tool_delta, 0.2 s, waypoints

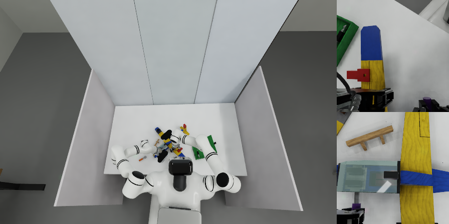R 26 1452 400, 0 100 1, 76 -1 65, 48. L -60 1466 352, 34 94 4, -69 28 -67, 12. Camera 1522, -2 89 46, 100 2 0

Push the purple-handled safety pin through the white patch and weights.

R498500500500499500456 L488502499499498499493
